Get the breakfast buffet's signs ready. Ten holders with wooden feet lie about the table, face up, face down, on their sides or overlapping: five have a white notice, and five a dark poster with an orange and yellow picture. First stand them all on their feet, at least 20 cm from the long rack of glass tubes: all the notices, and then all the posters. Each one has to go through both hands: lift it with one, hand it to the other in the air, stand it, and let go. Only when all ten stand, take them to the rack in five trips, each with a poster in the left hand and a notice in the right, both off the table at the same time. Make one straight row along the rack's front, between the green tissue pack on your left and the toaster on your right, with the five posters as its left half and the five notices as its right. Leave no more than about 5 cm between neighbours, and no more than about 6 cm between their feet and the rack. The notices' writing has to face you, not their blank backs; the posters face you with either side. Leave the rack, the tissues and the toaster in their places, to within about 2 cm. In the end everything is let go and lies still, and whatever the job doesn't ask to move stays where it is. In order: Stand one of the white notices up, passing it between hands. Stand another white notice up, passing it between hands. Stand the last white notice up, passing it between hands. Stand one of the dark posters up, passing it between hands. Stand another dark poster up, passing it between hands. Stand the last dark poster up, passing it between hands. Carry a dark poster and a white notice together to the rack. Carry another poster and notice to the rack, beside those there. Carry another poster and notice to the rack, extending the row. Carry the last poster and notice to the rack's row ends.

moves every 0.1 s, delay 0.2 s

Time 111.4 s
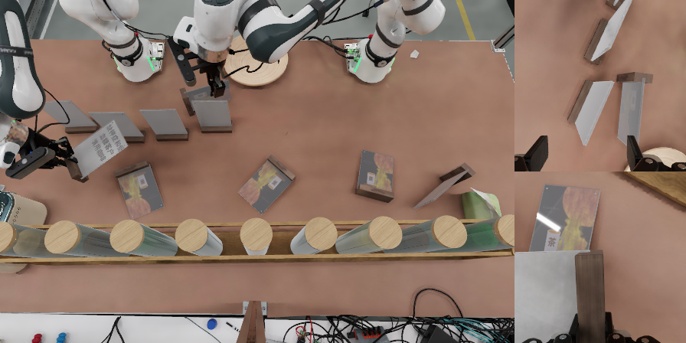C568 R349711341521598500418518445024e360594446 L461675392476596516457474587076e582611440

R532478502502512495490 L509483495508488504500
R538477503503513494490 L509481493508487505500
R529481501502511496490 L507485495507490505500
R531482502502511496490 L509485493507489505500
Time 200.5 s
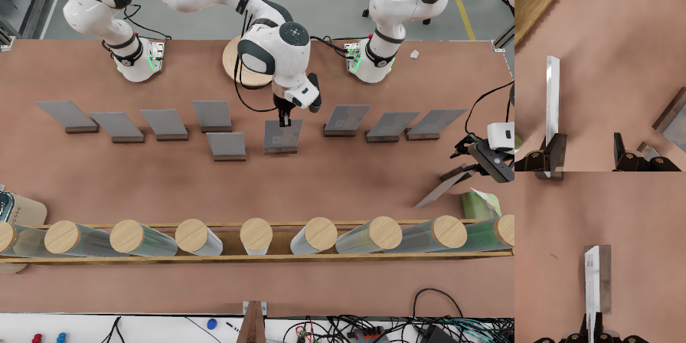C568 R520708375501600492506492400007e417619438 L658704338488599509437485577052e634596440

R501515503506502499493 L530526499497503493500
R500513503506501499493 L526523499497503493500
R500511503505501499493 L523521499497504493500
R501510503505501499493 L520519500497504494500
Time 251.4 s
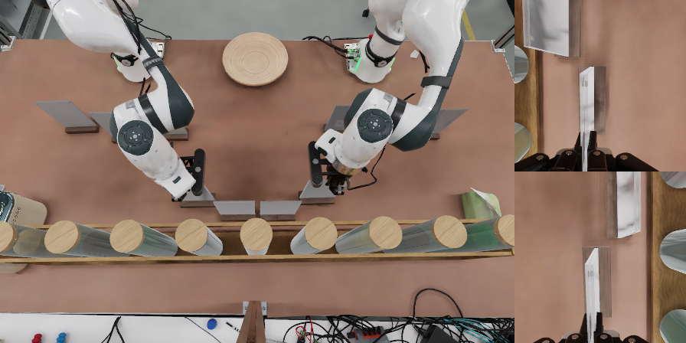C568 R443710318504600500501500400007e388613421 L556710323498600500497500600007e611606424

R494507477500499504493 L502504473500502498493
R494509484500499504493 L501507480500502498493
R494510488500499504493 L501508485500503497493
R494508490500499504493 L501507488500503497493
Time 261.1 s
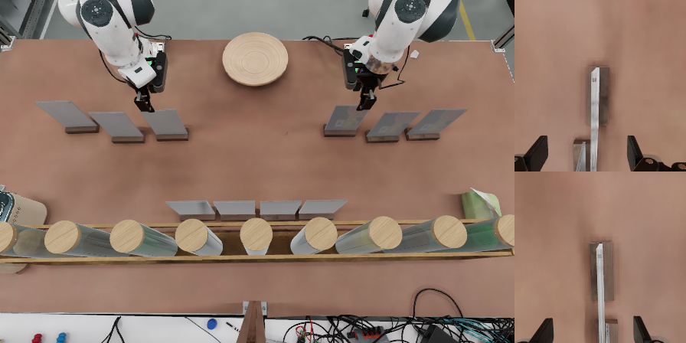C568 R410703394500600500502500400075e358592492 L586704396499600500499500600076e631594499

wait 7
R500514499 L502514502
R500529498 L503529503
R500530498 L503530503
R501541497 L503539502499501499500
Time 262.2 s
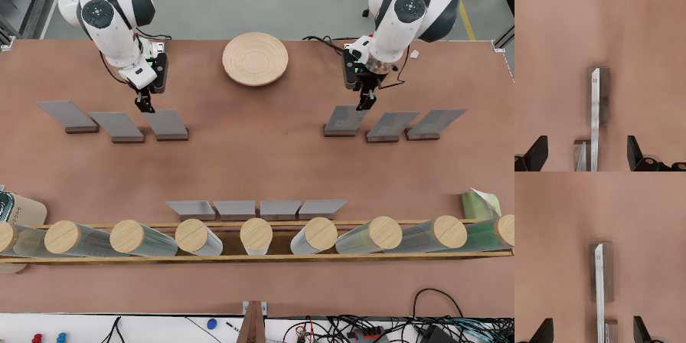C568 R410704393500600500502500400075e359591491 L585704397500600501499499600076e631593499

R501544496 L503541502
R502538496 L503536502
R501526497 L503523501
R500513498 L503510500
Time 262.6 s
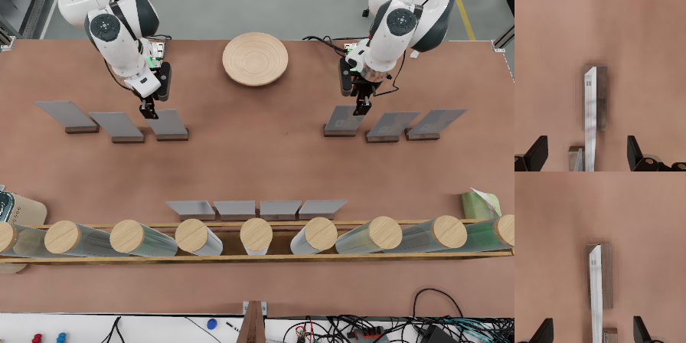C568 R410714392500600500501500400075e361590485 L586714397501600501500499600076e629592494

R500504499499499500460 L502502499498500501460
R500500498498499500460 L502499498497500501460
R500500498498499500460 L502499498497500501460
R500500498498499500460 L502499498497500501460
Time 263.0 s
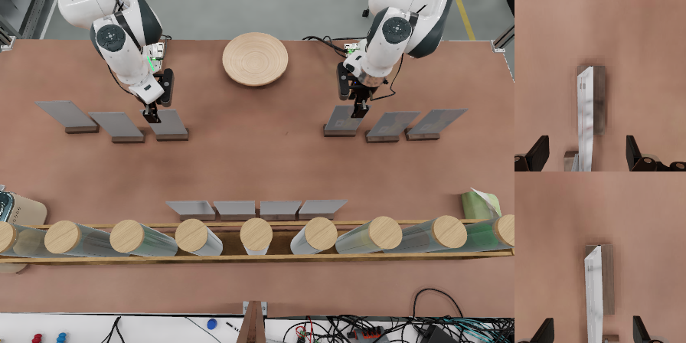C568 R410718392500600502501502400065e363589481 L586718398501600502500498600066e628591491

R500500499498499500460 L502499498497500501460
R500500499498499500466 L503500499498500500468
R500491499499499500481 L503491501498500500483
R499482500499499500493 L504482502499500500493
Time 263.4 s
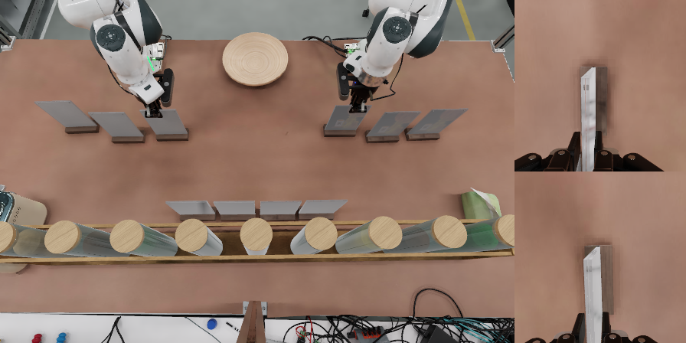C568 R410718392500600501501501400013e363589481 L586718397500600501500499600012e628591491

R499471500499499500493 L503471501499500500493
R499461501499500500493 L503461502499500500493
R498464502 L502465501
R497472504 L501473500
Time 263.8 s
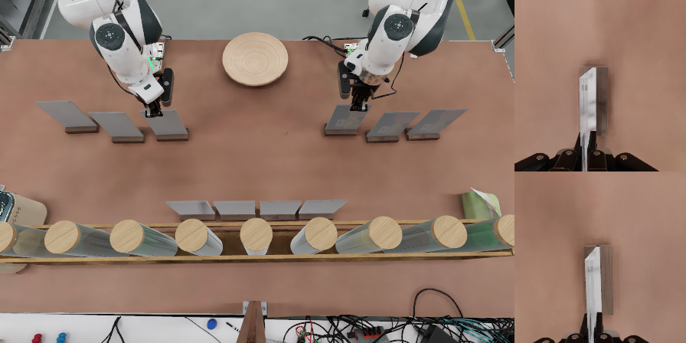C568 R411716391500600501502501400007e363590482 L586716398500600501500499600007e629592493

R496481505 L501483500
R495488506 L500490500
R496491505 L500494500
R496492505 L499496499
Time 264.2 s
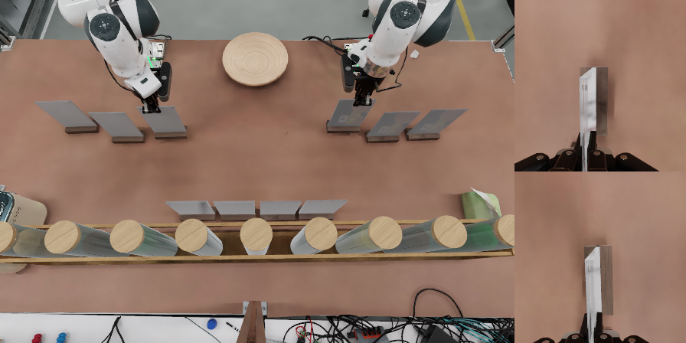C568 R411710391501600500502500400007e361590485 L587709398500600499500501600007e631593499

R496492504 L499498499
R497492503
R498495501
R499498501
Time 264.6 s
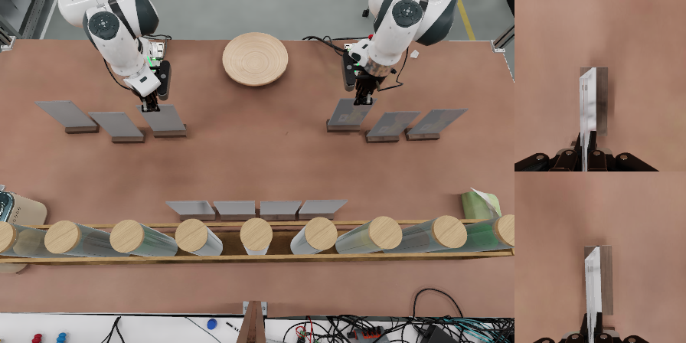C568 R411709392500600500502500400007e361590486 L587708398500600500500500600007e631594499

hold
R500503500
R500504500
R500503500
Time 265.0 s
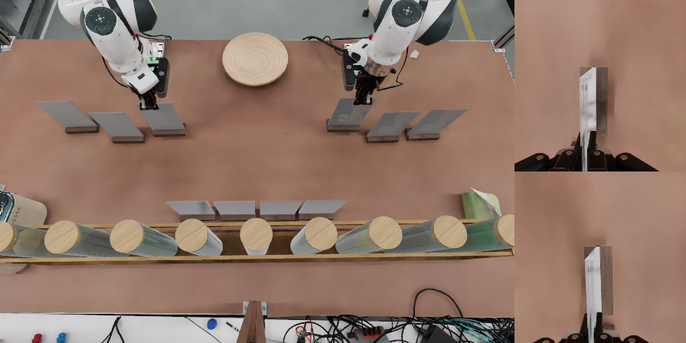C568 R410707392501600500502500400007e360591488 L586708398500600500500500600007e631594499

R500503499
R501502499
R501501498
R501501498
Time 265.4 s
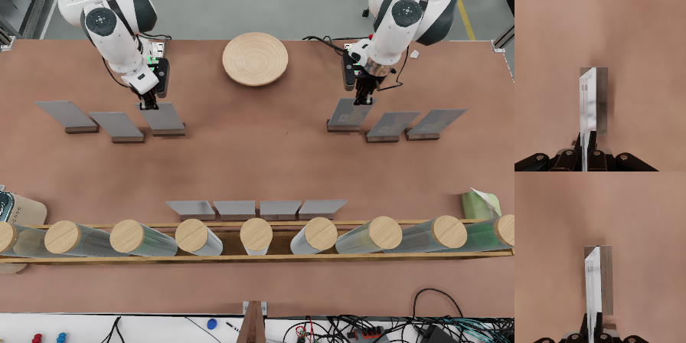C568 R410708392500600500502500400007e360591488 L587708398500600500501500600007e631593499

R501501498
R500501483 L500501485
R499501468 L501501470
R499501455 L502501457
R498503445 L502502447
R498506440 L503504442
R497508438 L503505441
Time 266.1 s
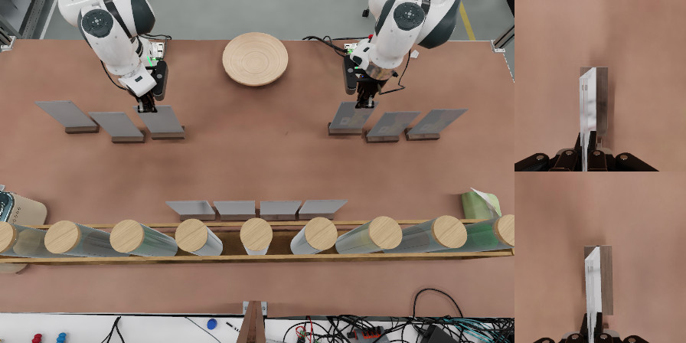C568 R410707387501600499501499400007e360590485 L587707392501600499500501600007e630592494

R495509438502499502493 L504506441
R494508438502498502493 L504505442
R494507440 L504504443
R494506441 L504503443500501501493
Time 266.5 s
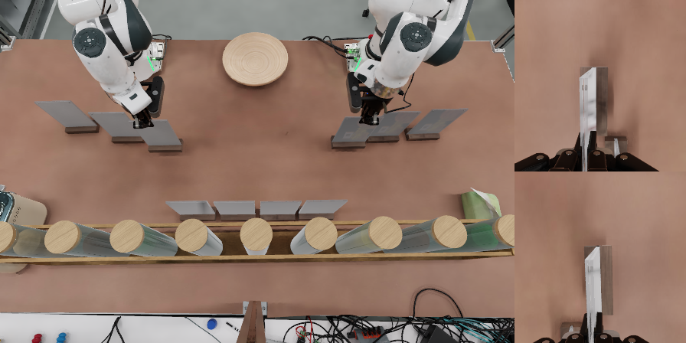C568 R408707373501600499500499400007e365589473 L589708377501600500499500600007e626589479

R493506442 L504502443
R493506443 L504502444
R493506444 L503503444
R493507445503499502493 L503503445
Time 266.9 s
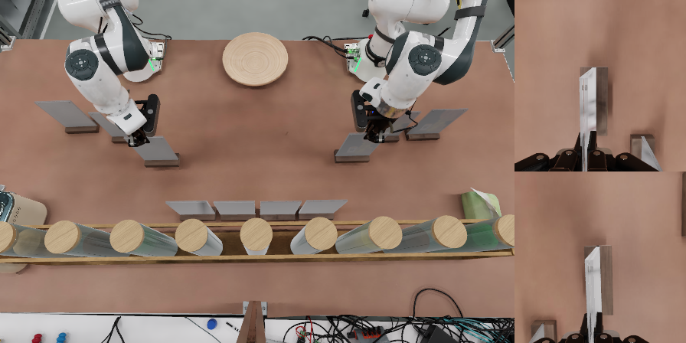C568 R407707358501600498501498400007e369590460 L591708362501600500498500600007e624589465

R493507446503499502493 L502502446
R494507445503499502493 L502502446501501501493
R495507445503498501493 L501501446
R495507445503498501493 L501501447
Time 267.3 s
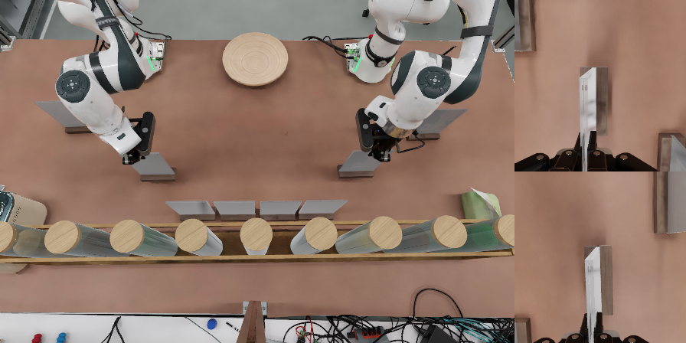C568 R405708343501600498500498400007e372593449 L593709347501600499498501600007e622592452

R496507445503498501493 L500501446
R497508444503499501493 L499501446
R498508445503499501493 L499501447
R500511447503499500493 L497503448
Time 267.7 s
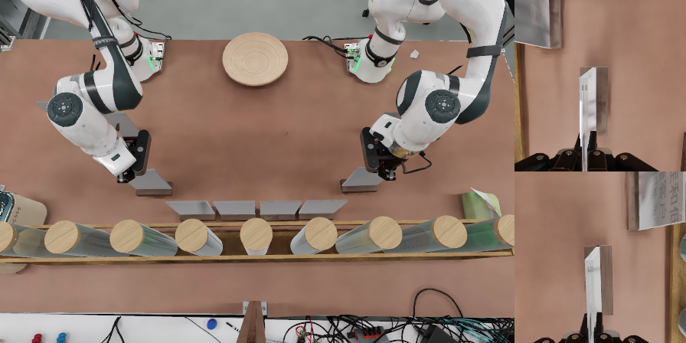C568 R403707329500600497501497400007e375598439 L594709333501600500497501600007e621596441

R502513451503498500493 L495505451
R503514457504498500493 L494506457
R503513469504498499493 L494505468
R504517477504499499493 L492508477
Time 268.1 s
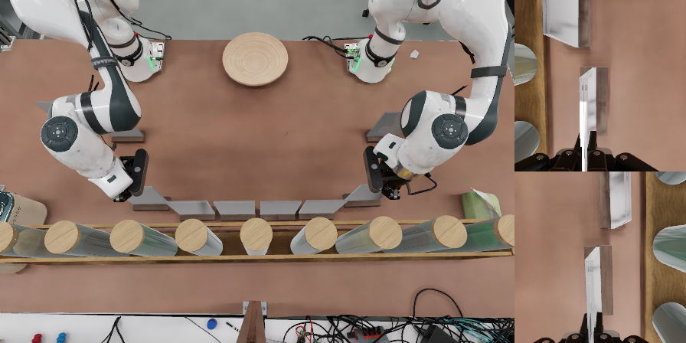C568 R403708316499600497500497400007e377604428 L595710319501600500497500600007e620601430

R505519484503499499493 L491510485
R506520489503499499493 L491511489
R506519491503499499493 L490510491
R506516493503499498493 L490506493
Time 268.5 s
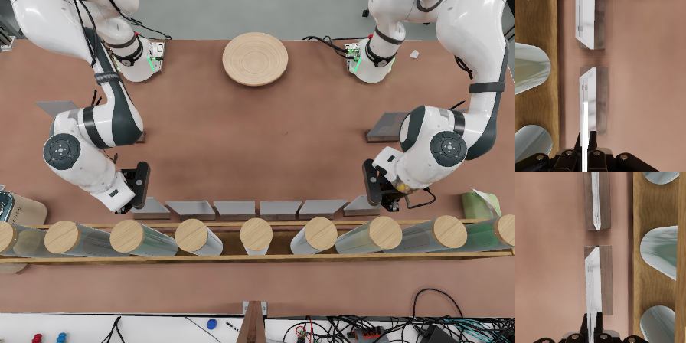C568 R404711309498600498501498400007e379609422 L594713312501600500497500600007e619606423

R506515494502499498493 L490506494
R505515496502499498493 L490506495
R505517497502499498493 L490507496
R506518496 L489508496
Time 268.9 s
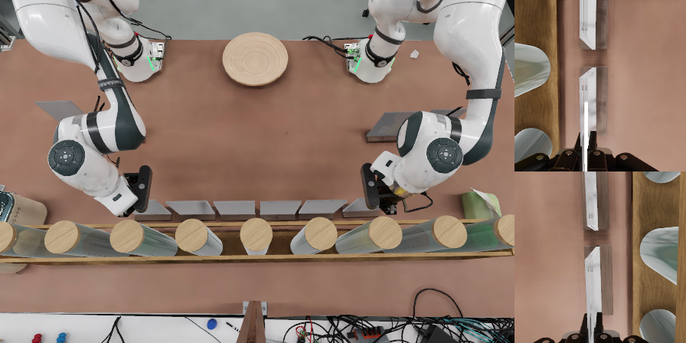C568 R405713308498600498501498400007e379611420 L594715311502600501497499600007e619607421

R506517496 L489508496
R506515495 L490505495
R505513495 L490503495
R505511495 L491501496
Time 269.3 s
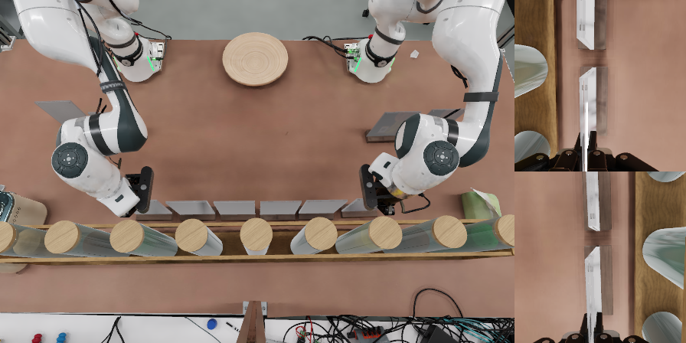C568 R405715308498600499501499400007e379611420 L593718311502600502497498600007e619608420

R504510495 L491500496
R504509495 L491500496
R504509495 L491500496
R503507496 L492500497
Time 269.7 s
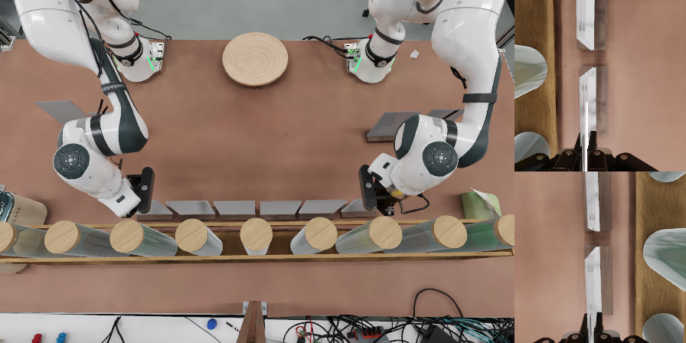C568 R405716308498600499501499400007e379612419 L593718311502600502497498600007e619608420

R502504497 L494500498
R501502499 L497500499
R501501501
R502501502
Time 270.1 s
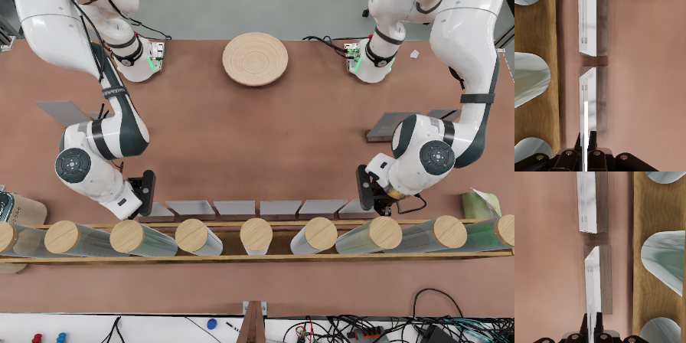C568 R406718307499600499502499400007e379613417 L591718311501600500498500600007e618608420

R502501503
R502501503
R502501503
R501501503
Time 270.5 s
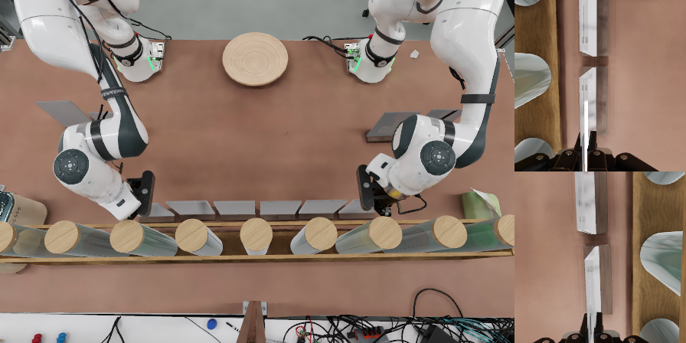C568 R406718307500600500502500400007e379613417 L591718310500600500499500600007e619609420

R500500502
R500500502
R500500502
R500500502
R500500502
R500501502501500500529 L500500500500499500529
R500501502501500500529 L500501500500499500529
R500490502501500500529 L500490500500499500529
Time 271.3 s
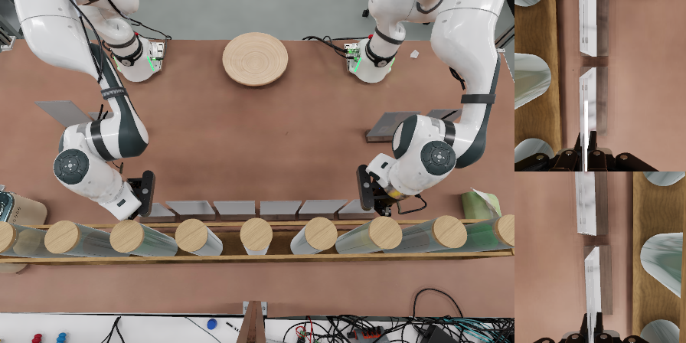C568 R406718307500600500502500400007e379613417 L591718310500600500499500600007e619609420

R499478501500500501517 L500481501500499500517
R496464505500500501517 L502469507501499500518
R493453509499500501513 L505459515502499500513
R486453522499500501531 L510460528502500500529
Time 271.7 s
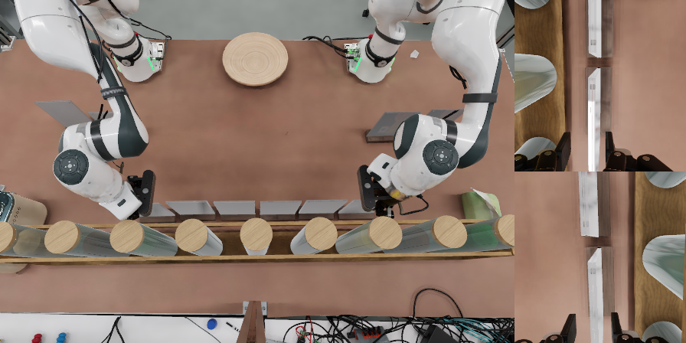C568 R407717307501600501502501400036e379613418 L591715309500600499499501600037e619608420

R480457534499500501519 L515465539502500500518
R478469536500500501518 L515477540502500500516
R473480544500500501512 L518488549502500500513
R471488549500500501508 L519496554502500501509
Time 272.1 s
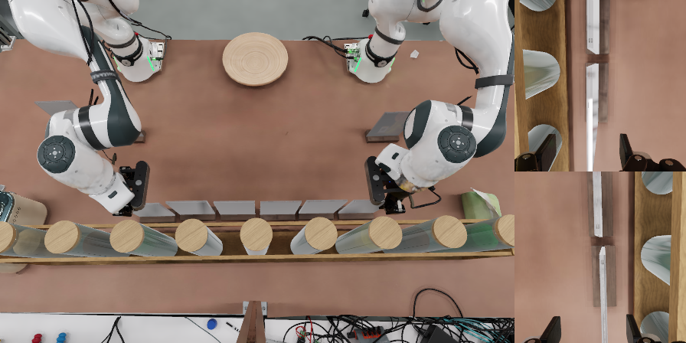C568 R406706310501600500502500400065e378609422 L593704311501600499498501600065e620604425

R469492553499500501507 L521499559502500501508
R475493541 L517500548
R474493541497501501500 L518500548
R474493542497501501500 L518500549
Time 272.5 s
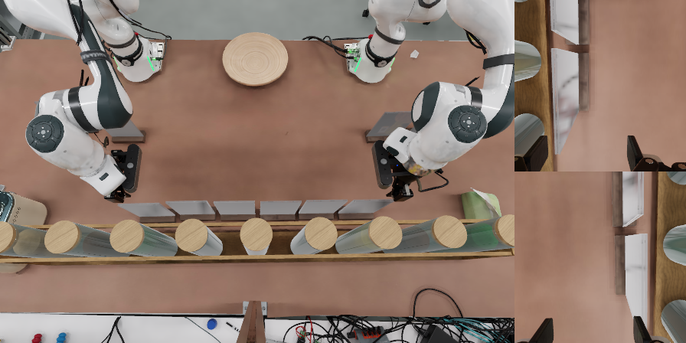C568 R400703321501600503502503400075e375602431 L598701322501600501498499600076e622599434

R471493546497500501500 L520501553
R475493537496500501500 L516501545
R474493540496500501500 L518500547
R473493542496500501500 L519500549
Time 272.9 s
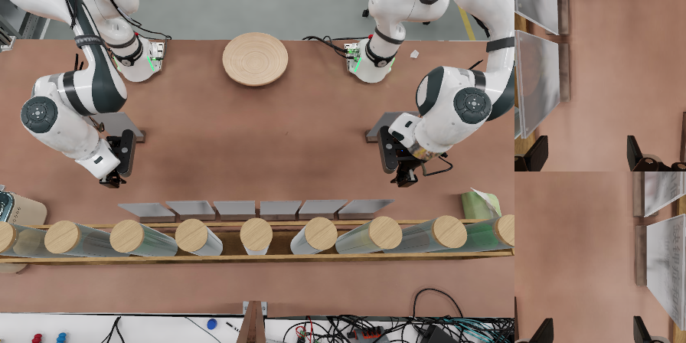C568 R395703332501600504502504400075e372597440 L603701332501600501498499600075e623594443

R471494546496500501500 L522501553
R475494537496500501500 L518501545
R474494539496500502500 L519501547
R473494541496499502500 L520502549
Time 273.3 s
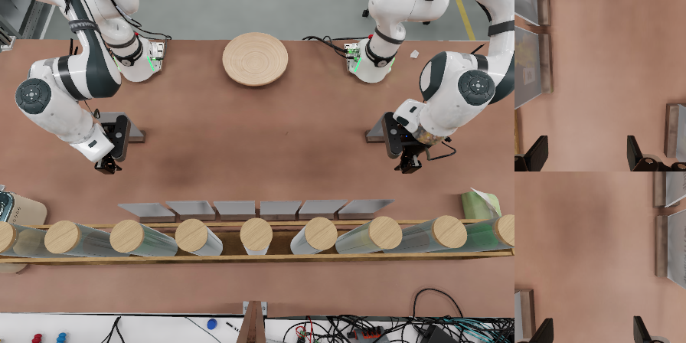C568 R390703343501600504501504400075e369593450 L607701342501600501499499600075e625591453

R470495545495499502500 L522503553
R474495535495499502500 L518503544
R472495538495499502500 L518502546
R471495540495499503500 L518503548
